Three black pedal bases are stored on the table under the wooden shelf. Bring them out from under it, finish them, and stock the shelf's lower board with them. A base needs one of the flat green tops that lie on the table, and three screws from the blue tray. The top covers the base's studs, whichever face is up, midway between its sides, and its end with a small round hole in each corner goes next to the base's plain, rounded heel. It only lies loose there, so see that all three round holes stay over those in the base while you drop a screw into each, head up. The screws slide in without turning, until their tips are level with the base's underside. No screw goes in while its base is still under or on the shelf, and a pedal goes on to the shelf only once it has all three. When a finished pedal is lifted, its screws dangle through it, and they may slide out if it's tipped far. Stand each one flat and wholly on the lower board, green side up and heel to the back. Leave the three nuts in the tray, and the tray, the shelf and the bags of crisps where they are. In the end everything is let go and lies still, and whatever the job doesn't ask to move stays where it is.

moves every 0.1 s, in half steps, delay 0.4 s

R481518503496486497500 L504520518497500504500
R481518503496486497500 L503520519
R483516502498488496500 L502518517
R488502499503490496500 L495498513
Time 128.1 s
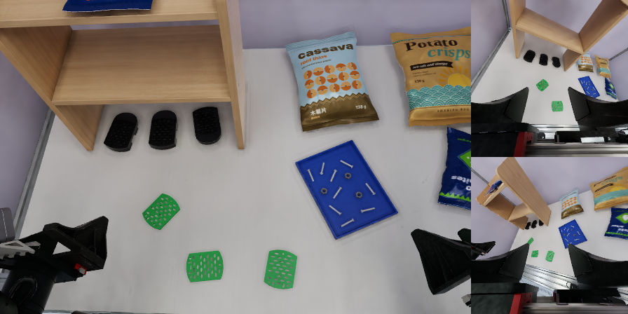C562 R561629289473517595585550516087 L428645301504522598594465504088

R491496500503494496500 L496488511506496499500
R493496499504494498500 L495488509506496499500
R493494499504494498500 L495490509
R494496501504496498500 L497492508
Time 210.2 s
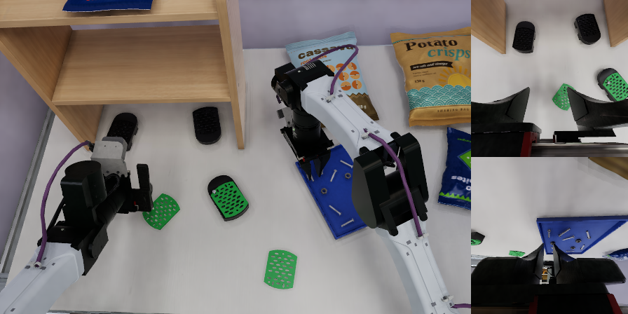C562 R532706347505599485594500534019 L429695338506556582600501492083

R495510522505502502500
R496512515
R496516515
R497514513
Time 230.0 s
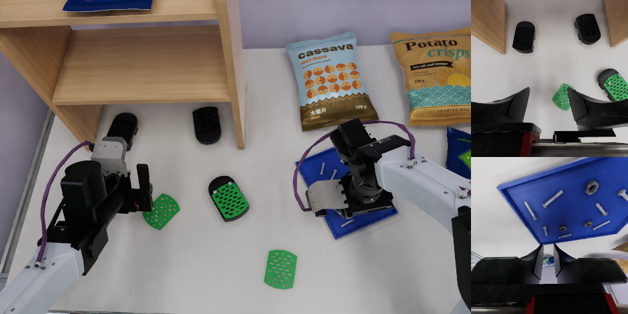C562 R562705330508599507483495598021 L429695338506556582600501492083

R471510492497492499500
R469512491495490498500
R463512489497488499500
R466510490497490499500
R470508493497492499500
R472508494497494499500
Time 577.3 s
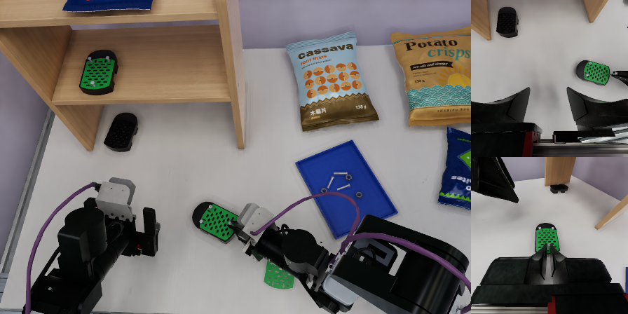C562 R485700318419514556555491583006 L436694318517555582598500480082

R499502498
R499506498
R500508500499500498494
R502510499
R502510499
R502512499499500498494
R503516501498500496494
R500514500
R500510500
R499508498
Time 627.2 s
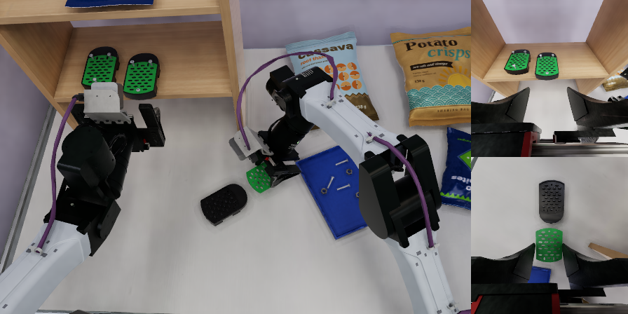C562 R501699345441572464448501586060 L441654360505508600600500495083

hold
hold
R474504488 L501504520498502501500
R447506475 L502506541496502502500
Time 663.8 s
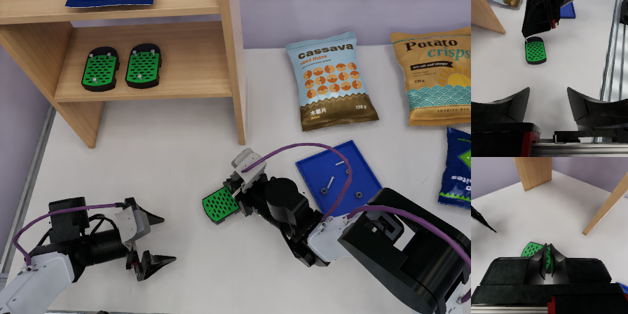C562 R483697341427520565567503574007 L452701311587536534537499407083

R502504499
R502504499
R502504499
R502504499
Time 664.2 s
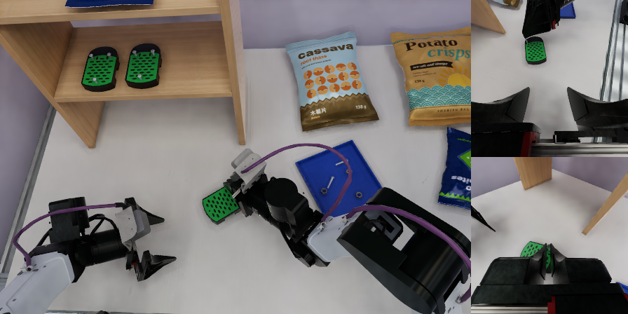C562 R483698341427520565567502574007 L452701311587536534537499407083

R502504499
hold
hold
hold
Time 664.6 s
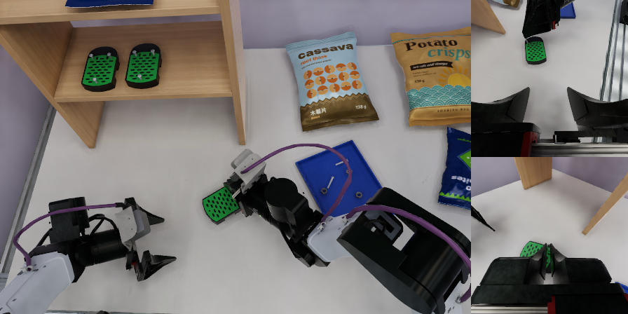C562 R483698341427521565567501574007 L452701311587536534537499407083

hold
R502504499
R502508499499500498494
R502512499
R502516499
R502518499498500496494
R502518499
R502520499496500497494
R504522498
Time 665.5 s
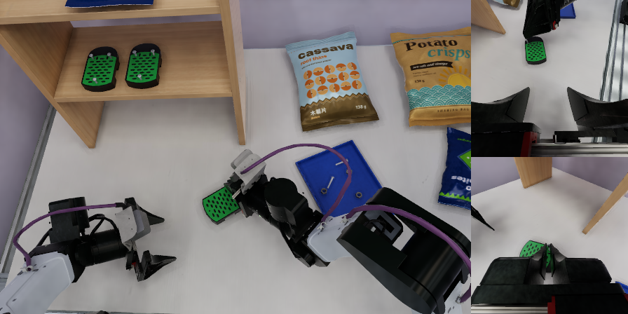C562 R483699341427522565567501574007 L452701311587536534537499407083

R504522498496500495494
R502514499
R500508500
R500506500
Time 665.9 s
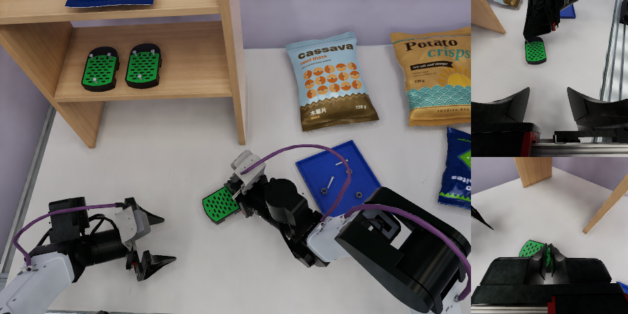C562 R483700341427522565567501574007 L452701311587536534537499407083

R500506500
R500506500
R500506500
R500506500
R500506500
R500506500
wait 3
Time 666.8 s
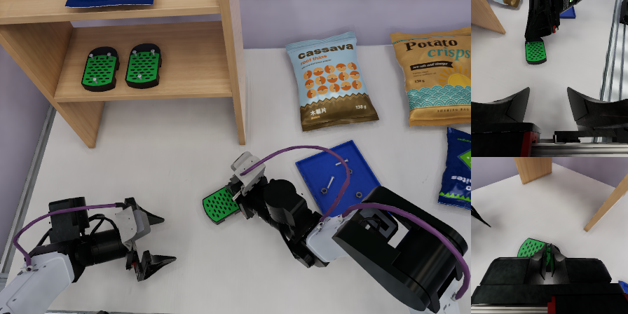C562 R483702340428523565567501574007 L452701311587536534537499407083

R498494501
R498492501
R498492501
R498492501
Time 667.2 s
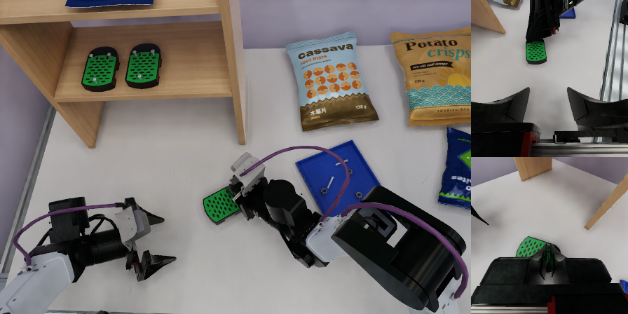C562 R484703340428525565567501574007 L452701311587536534537499407083

R498494501
R498494501
R498494501
R498494501503500501514
R498494501501500502510
R498494501501500502509
R498494501
R498494501
R498494501
R498478501504500505500
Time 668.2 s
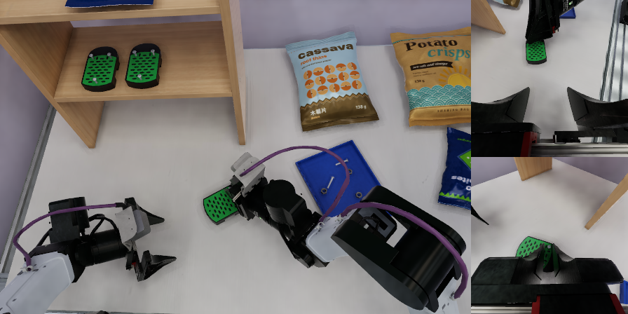C562 R484703340428525565567501574017 L452701311587536534537499407083

R498462501507500505500
R506438504507506505500
R514414506507514505500
R532424511499526498500
R548452512488538488500
R559498511474546479500
R563526509465548475500
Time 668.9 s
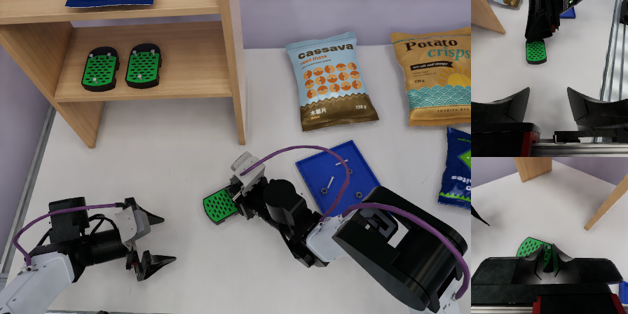C562 R484701341428524565567501574017 L452701311587536534537499407083

R563532505462550476500
R563526500462550476500
R564520498461550479500
R564516495460550482500
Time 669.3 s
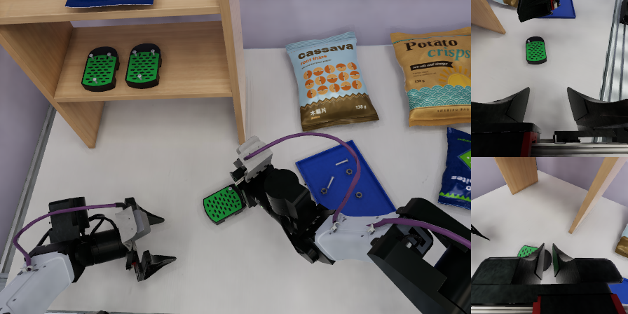C562 R489691344440526576578500562017 L452701311587536534537499407083

R567518492459550484500
R572520492459552484500
R577520493458554487500
R580522494458554487500
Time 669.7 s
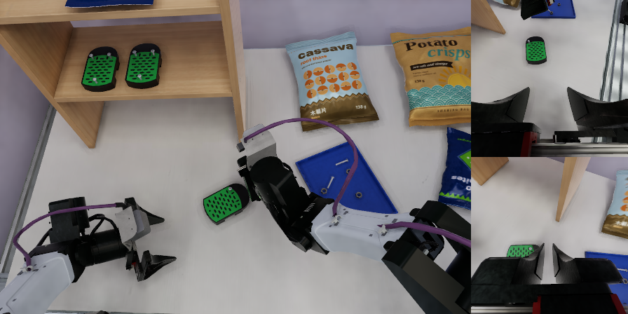C562 R497694347461544581590500543017 L452701311587536534537499407083

R587530495456556488500
R590542492454554487500
R589552485450554489500
R586550480450552489500
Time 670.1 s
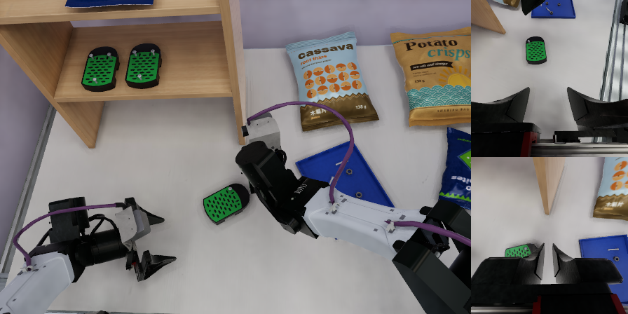C562 R501693347479558579597503524017 L452701311587536534537499407083

R583544479450552493500
R578540477451552495500
R576538474451550500500
R573538471450550502500
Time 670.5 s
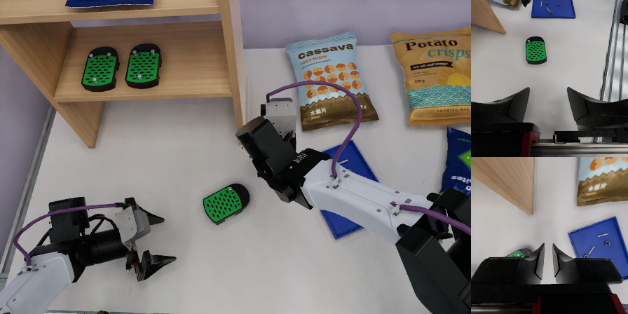C562 R510693350496571570600505500017 L452701311587536534537499407083

R571538467449548505500
R566534467451548509500
R566532466450548511500
R563530465451548513500
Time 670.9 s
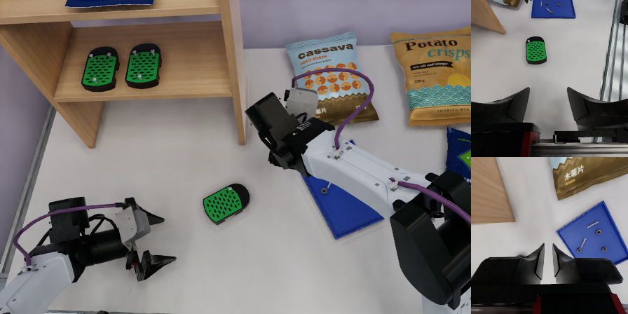C562 R519695353510582556597505475017 L452701311587536534537499407083

R558528465452546515504
R556528464452546517500
R553526463454546520500
R551524464457546521500
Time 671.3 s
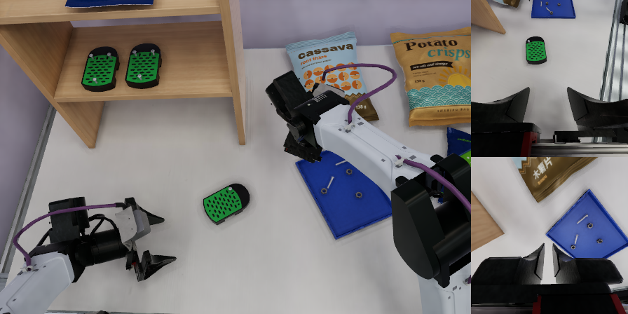C562 R527697355514591539588507453017 L452701311587536534537499407083

R549520465459546525500
R546518466460546527500
R528516466467534519500
R522518467469530518500
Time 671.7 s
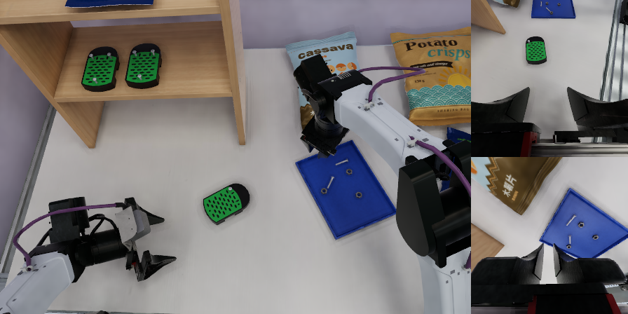C562 R535699356510597522575507434020 L452701311587536534537499407083

R516520465470526517500
R515520466473526518500
R513518467475520512500
R515520466477516507500
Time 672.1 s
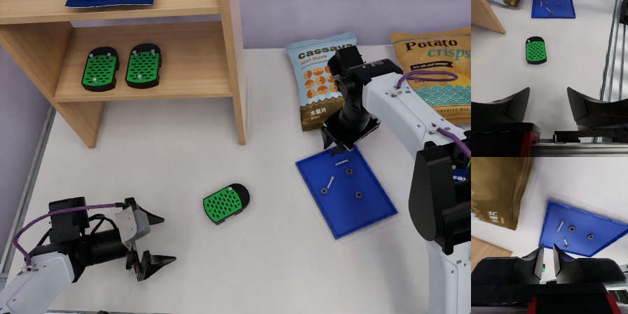C562 R543700357501599511558508419020 L452701311587536534537499407083

R508528462476512505500
R507532463478510504500
R506536462478510504500
R509538460478510504500
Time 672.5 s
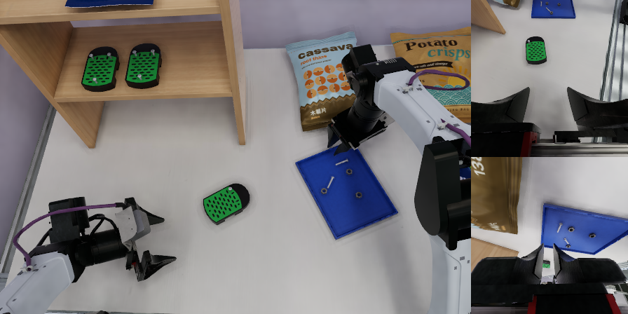C562 R545701358493599507549510414020 L452701311587536534537499407083

R507536461477510503500
R507532461479508502500
R504528462479506499500
R503522461482504500500
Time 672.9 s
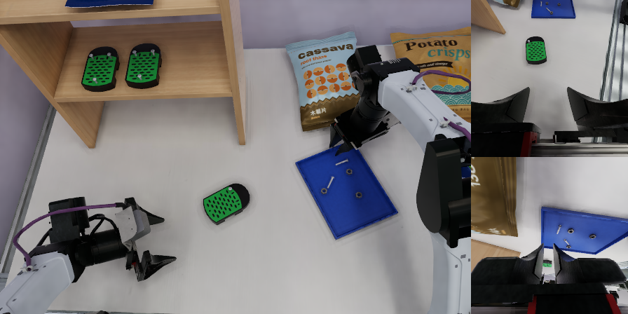C562 R545702358491599506546510412020 L452701311587536534537499407083

R503522461481504498500
R503522461481504498500
R503516465484504499500
R504512471486502498500
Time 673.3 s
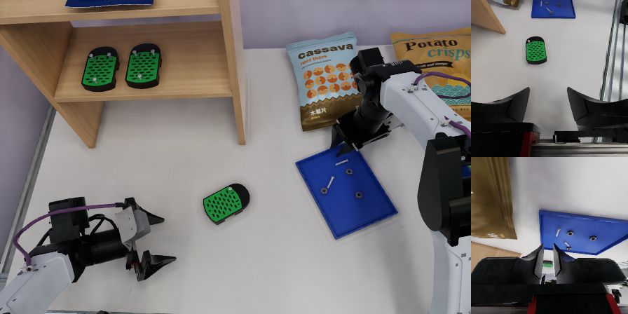C562 R546704358489599505544509411020 L452701311587536534537499407083

R503510479488502499500
R501504488493500499500
R500500496
hold
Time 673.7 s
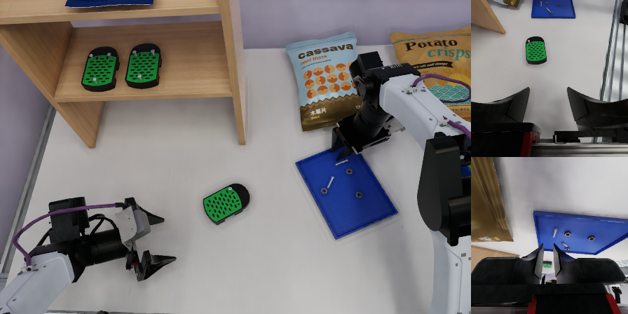C562 R546705356490599501543506410020 L452701311587536534537499407083

R500496504
R501496506
R499496507
R498496505
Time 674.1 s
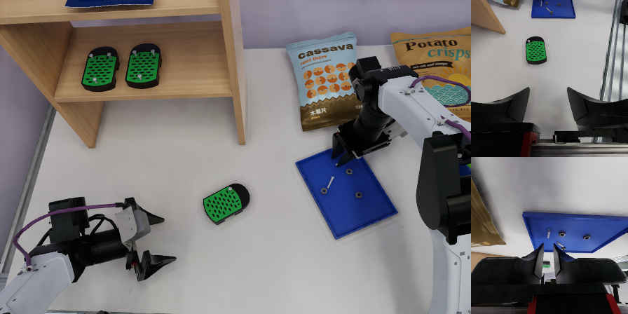C562 R546707353490599496542501409020 L452701311587536534537499407083

R498496505
R499496507
R501496506
R501496506
R500496504
R500496504
R499498503
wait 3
R512504507500504500500
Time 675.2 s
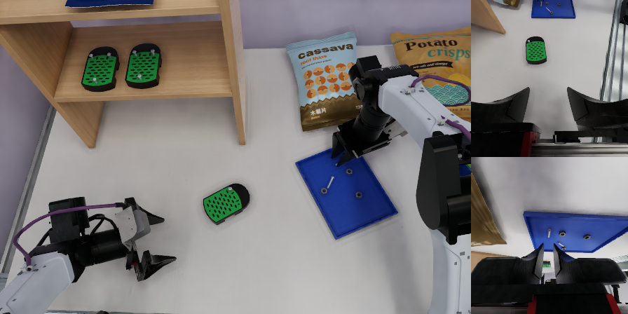C562 R546706353490599497542501409020 L452701311587536534537499407083

R523508511500508500500
R527510514500508500500
R527514514498508501500
R521516512498508501500
R516516510498506501500
R512514507
R508510507500504500500
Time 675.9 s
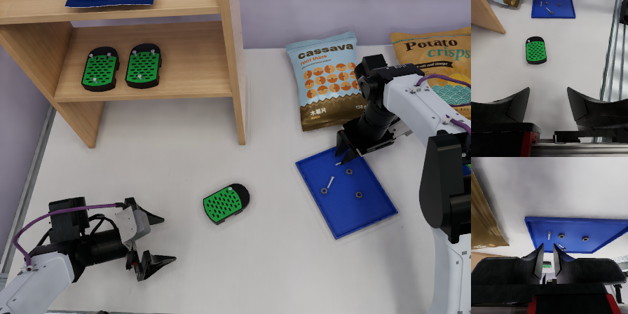C562 R549706354490599497540501408020 L452701311587536534537499407083

R506514508498504501500
R505518506
R503516505
R503514501
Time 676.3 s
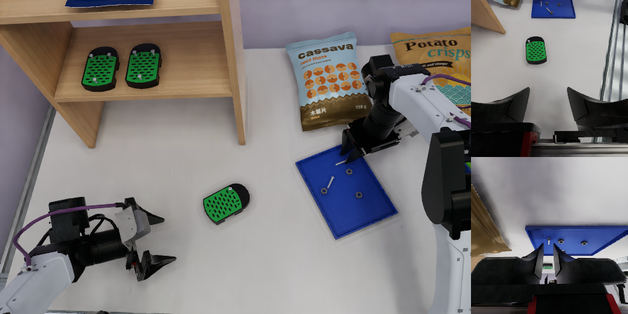C562 R552708356490599496537500407020 L452701311587536534537499407083

R501508502
R501506502
R501506502
R500506500
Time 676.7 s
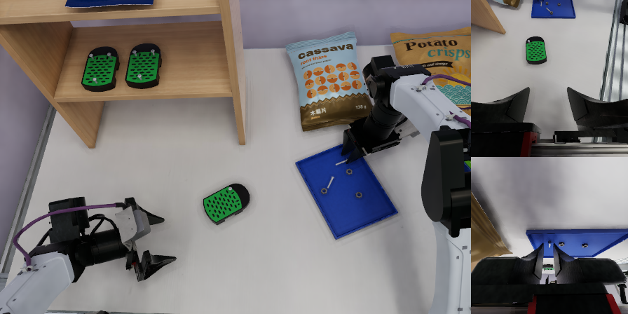C562 R552710356490599496536500407020 L452701311587536534537499407083

R500506500
R500506500
R500504500
hold
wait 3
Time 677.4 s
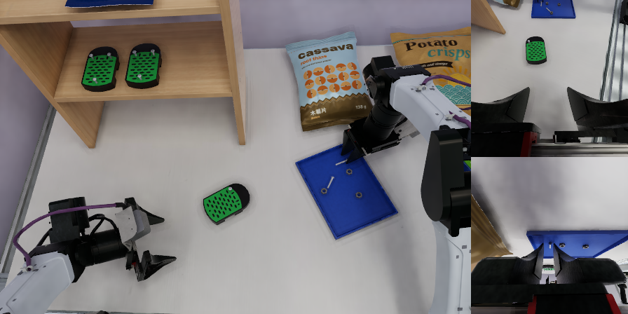C562 R552710357489599496536500407020 L452701311587536534537499407083

R500500496497500499500
R503500492
R502500495
R502500495
R503506492
R501512493495500498500
R501512493
R501510493
R502506495497500499480
R502504495497500499480
R502504495497500499488
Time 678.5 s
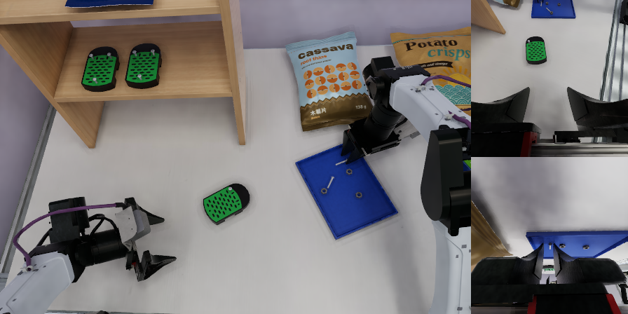C562 R552711356489599495536500407020 L452701311587536534537499407083

R502504495496500497494
R502504495496500497494
R502504495496500497494
R505490496502500499494
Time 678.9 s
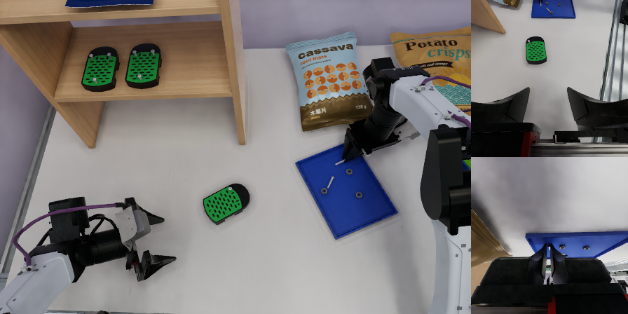C562 R552711356489599495535499406006 L452701311587536534537499407083

R503474496506500499494
R503450496513498498494
R500426496520498499494
R487414491525486492494
R471406496531472485494
R455422495531460476494
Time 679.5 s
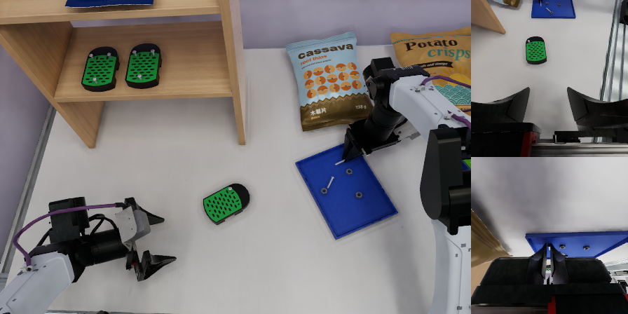C562 R552711356489599495535499406006 L452701311587536534537499407083

R442444486526452472494
R439460481525448470494
R448462481527448469494
R456458484530450470494
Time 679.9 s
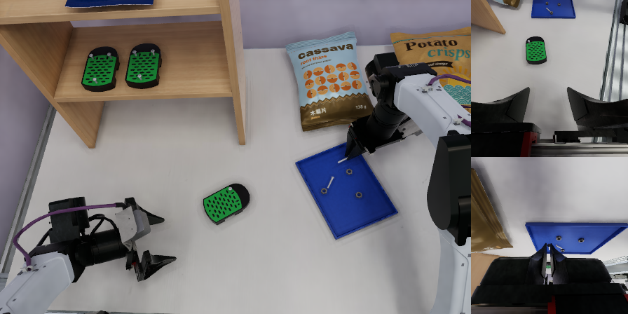C562 R552704355492600501538504408006 L452701311587536534537499407083

R456452493535450472494
R453450494538450473494
R451450495539448474494
R449450496541448475494
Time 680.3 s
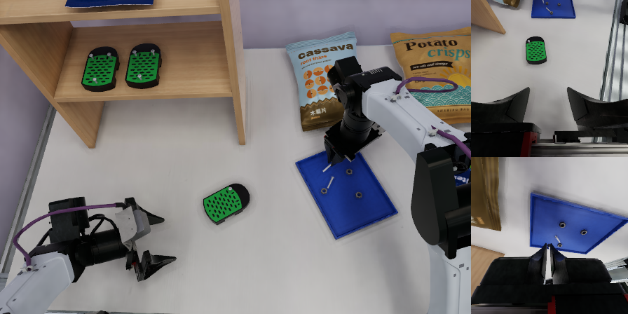C562 R542702350504600506560502420006 L452701311587536534537499407083

R450448498542450477494
R449446501546450480494
R448442503547450482494
R446442504548450485494
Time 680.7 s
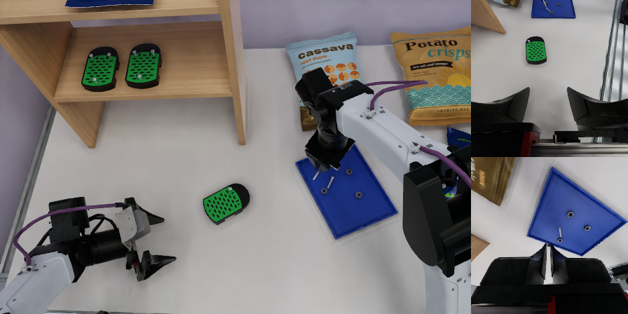C562 R535700346513597518577501437006 L452701311587536534537499407083

R443438506549450487494
R441438507550450489494
R437436508552452492494
R436434507553452494494
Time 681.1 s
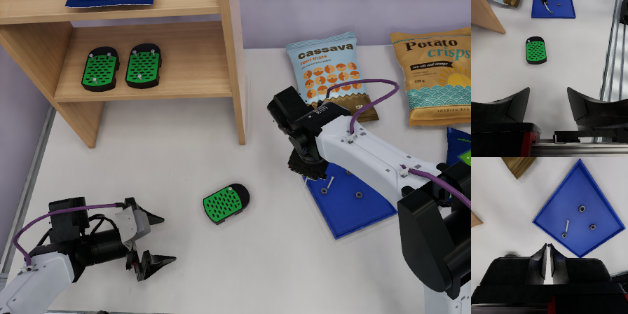C562 R527699342516593534590500457006 L452701311587536534537499407083

R435432508555452498494
R432430507555452500494
R428426508555452504494
R426424508555452507494
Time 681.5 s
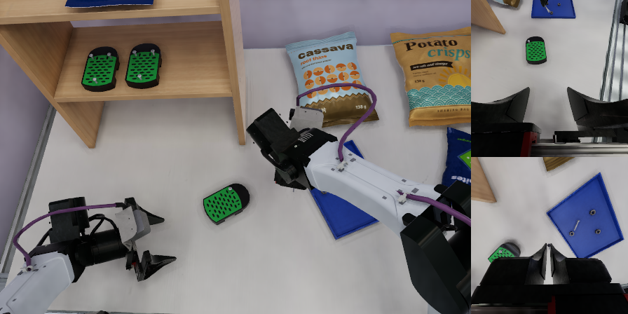C562 R520696340511586550598499480006 L452701311587536534537499407083

R423422507556452510494
R422420505555452513494
R420418501557452517494
R418412500557452521494
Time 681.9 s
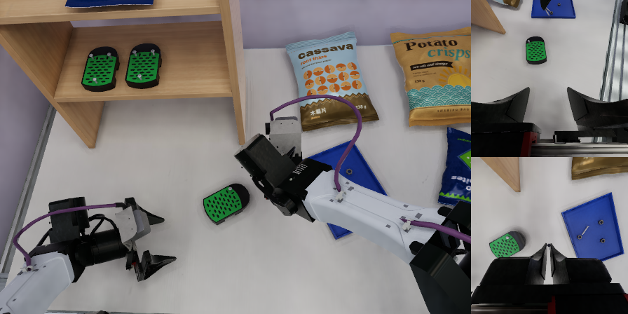C562 R512695337499576564600498503006 L452701311587536534537499407083

R414410498554450525494
R408406494552450528494
R406404490552448533494
R405410484551446535494
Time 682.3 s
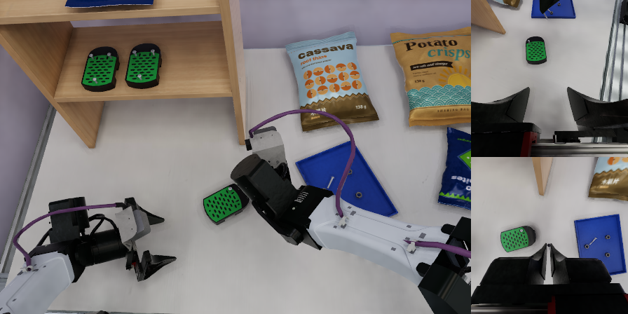C562 R505693335483565574597496525006 L452701311587536534537499407083

R406414481549446536494
R405414480549446541494
R402416477550446542494
R404430473545444542494
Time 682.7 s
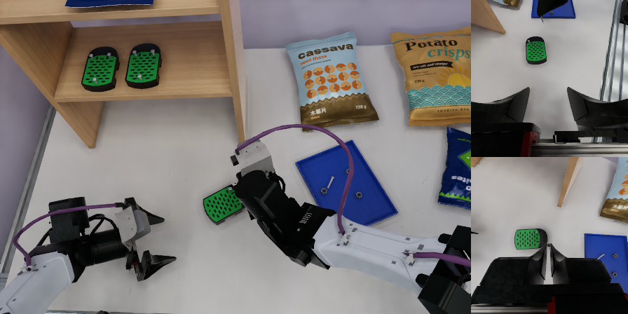C562 R496691334463552577589496545006 L452701311587536534537499407083

R408440467542444540494
R419454471535452534494
R428466475531458532494
R447480484525472523494
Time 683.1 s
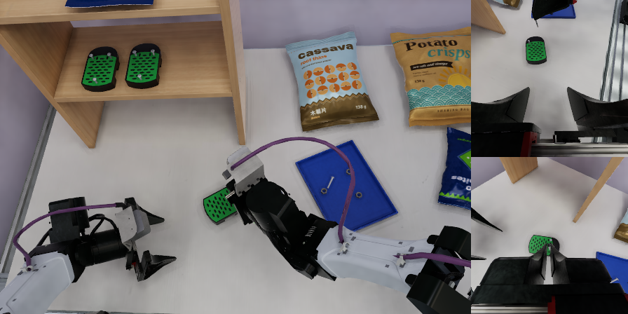C562 R487687333441535573578499563007 L452701311587536534537499407083

R463488487520480517494
R476482492516488514494
R479472493516490514494
R482464495516492514494
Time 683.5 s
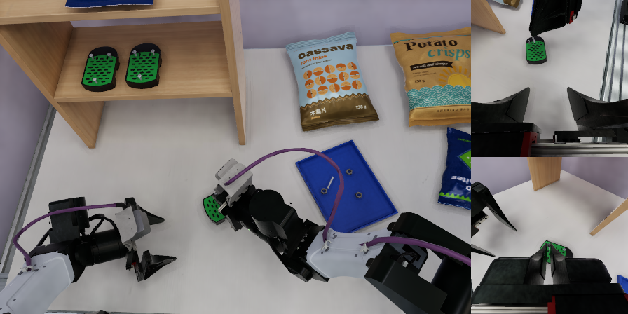C562 R477691330426524562565501576007 L452701311587536534537499407083

R482466495514492511494
R484468495513492509494
R484470495512492507494
R485474496512494507494
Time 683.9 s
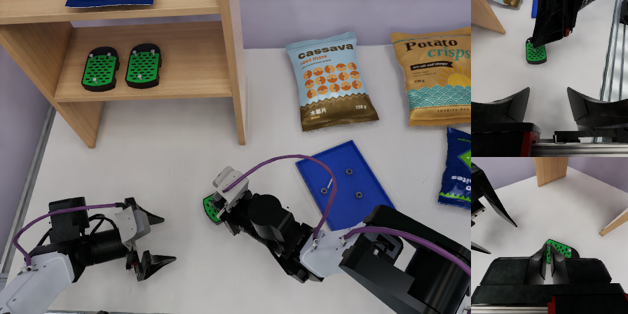C562 R475697330423524559561501579007 L452701311587536534537499407083

R485476496510494506494
R483476497510494506494
R483470497511494508494
R483468497511494508494
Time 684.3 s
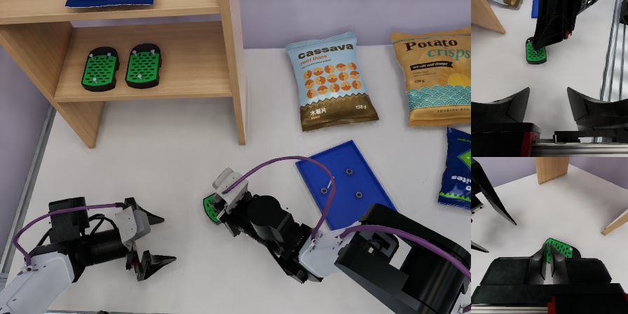C562 R475699329423525559561501579007 L452701311587536534537499407083

R483468497511494508494
R483468497511494508494
R483468497511494508494
R483468497511494508494
R483468497511494508494
R484468499511496508494
R486472498509496509494
R488478499505498506494
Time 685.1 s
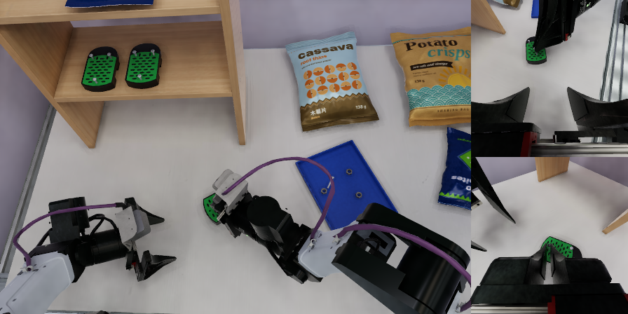C562 R475700329423526559561501579007 L452701311587536534537499407083

R493486499
R498494501
hold
hold
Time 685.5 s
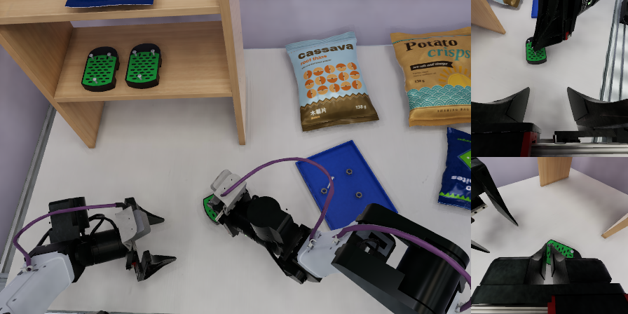C562 R474697329421522558559499581007 L452701311587536534537499407083

hold
R499504498493502504494
R498510496486504507494
R498514496484504508494
R498520496485504505494
R499520498488502503494
R499518498490502503494
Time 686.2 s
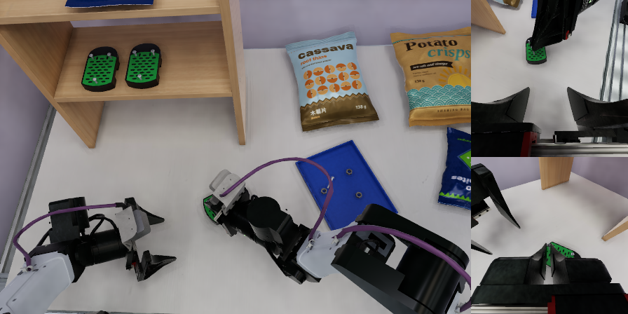C562 R473696329421520558559500581007 L452701311587536534537499407083

R500514500492502502494
R500508500495502503494
R500508500
R500508500
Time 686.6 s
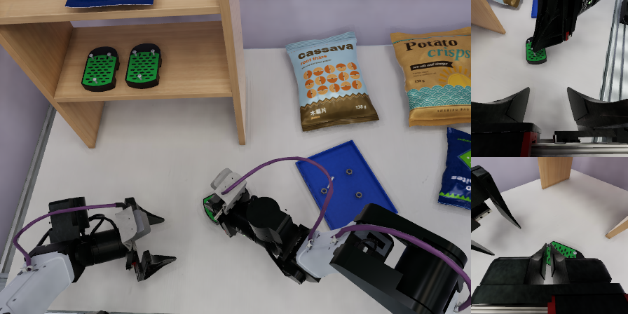C562 R473697329421521558560504580007 L452701311587536534537499407083

R500508500
R500506500
hold
hold
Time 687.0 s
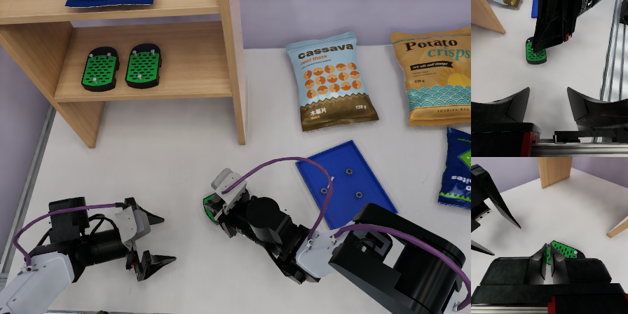C562 R473698329421521558560506580007 L452701311587536534537499407083

hold
hold
hold
hold
